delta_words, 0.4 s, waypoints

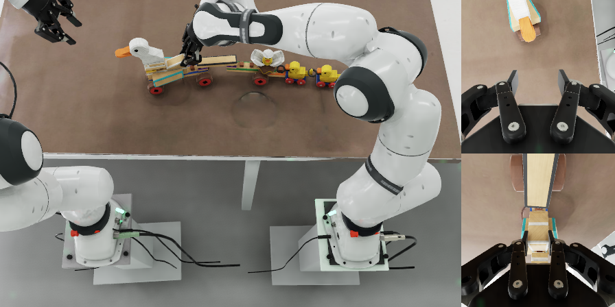R -148 1038 721, -48 87 -11, 16 -3 -99, 32. L -418 866 685, 41 91 -6, -14 0 -99, 57. Camera 1153, 0 93 36, 100 0 0

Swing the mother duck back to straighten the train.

R right 10 down 1 away 23 tipaway 2 cw 12 close 32 L right 0 tipaway 0
